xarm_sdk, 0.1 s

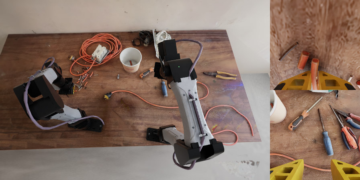R 277 -156 254, 45 -1 -89, 0 -100 1, 33. L 184 372 15, 1 -1 -100, 98 18 0, 7. Camera -46 -70 826, 35 5 -94, 16 -99 0
right.set_servo_cartesian([276.5, -156.2, 253.6, 179.3, -27.0, 0.6])
right.set_gripper_position(297)
left.set_servo_cartesian([184.1, 372.5, 15.3, 179.8, 0.6, 100.3])
left.set_gripper_position(62)

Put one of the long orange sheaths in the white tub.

right.set_servo_cartesian([276.6, -156.2, 253.9, 179.4, -27.0, 0.5])
right.set_gripper_position(309)
left.set_servo_cartesian([187.9, 374.4, 46.6, 180.5, 1.0, 100.3])
left.set_gripper_position(0)
